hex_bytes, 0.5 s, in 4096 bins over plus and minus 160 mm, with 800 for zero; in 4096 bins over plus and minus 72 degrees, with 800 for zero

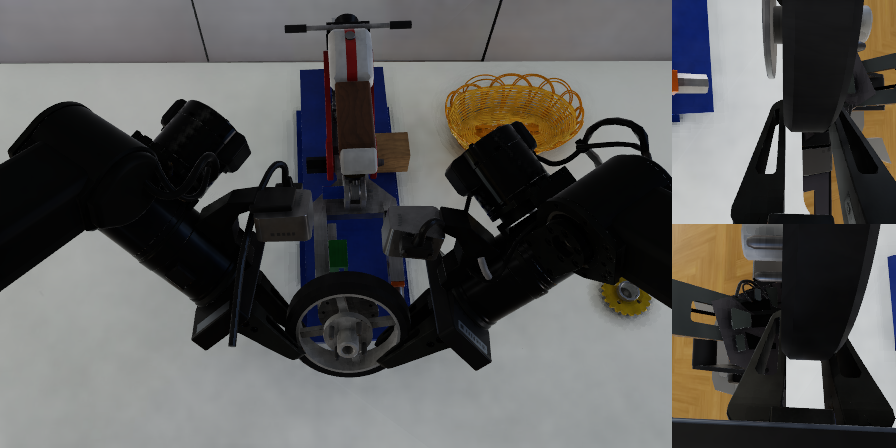R 48 528 142, -73 59 -34, 3 52 85, 22. L -39 517 149, 67 62 -40, -2 -52 -85, 27. Camera 684, 0 89 45, 100 0 0

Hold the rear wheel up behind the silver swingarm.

800800800800800800FFF8077F691780080F7FF9C2
